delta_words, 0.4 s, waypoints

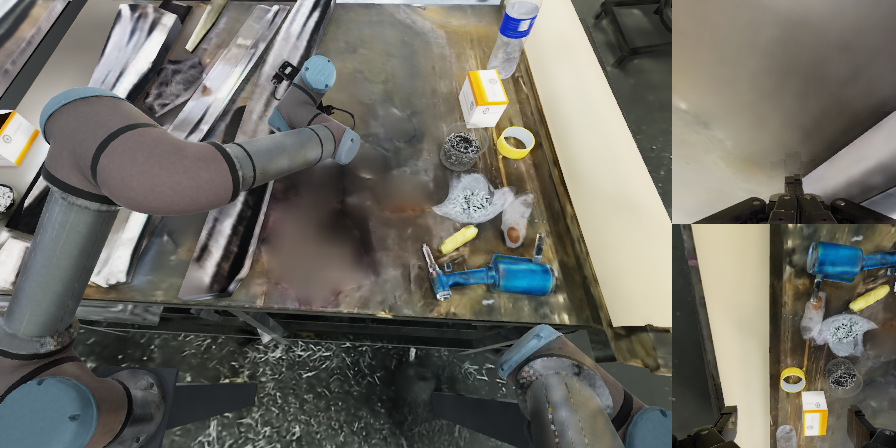R 510 324 277, 4 87 49, -100 2 4, 88. L -127 731 791, -26 77 58, -91 0 -41, 0. Camera 760, -2 90 44, 100 2 0

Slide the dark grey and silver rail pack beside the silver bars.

L left 23 up 4 away 5 cw 2 open 1
